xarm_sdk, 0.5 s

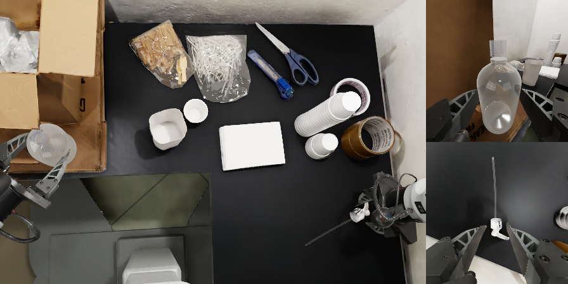R 116 -464 44, -13 17 -98, 94 34 -6, 48. L 284 184 101, 76 -60 -25, -62 -78 0, 68. Camera 145 -2 921, 16 -15 -98, -5 -99 14
right.set_servo_cartesian([116.1, -464.1, 44.0, -176.4, -11.4, 109.4])
right.set_gripper_position(496)
left.set_servo_cartesian([284.3, 184.4, 100.8, -179.7, -75.7, -38.8])
left.set_gripper_position(708)

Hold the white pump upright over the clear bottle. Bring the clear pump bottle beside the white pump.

right.set_servo_cartesian([115.6, -463.8, 36.2, -176.8, -11.2, 108.5])
right.set_gripper_position(492)
left.set_gripper_position(295)
